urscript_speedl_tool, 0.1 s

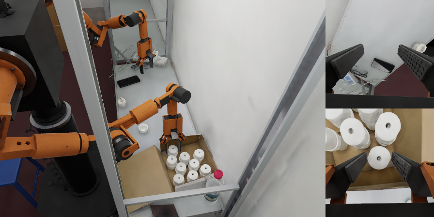R 61 949 635, 5 97 -25, -98 0 -19, 54. L -82 842 1114, 4 100 -3, -65 0 -76, 71. Camera 1008, 1 72 69, 100 -1 0

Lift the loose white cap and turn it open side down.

speedl(in_tool([0.017, -0.001, -0.064, 0.00, 0.00, 0.00]), a=5) # right
rq_move(38) # right
speedl(in_tool([0.167, 0.205, 0.070, -0.02, -0.02, 0.12]), a=5) # left
rq_move(2) # left
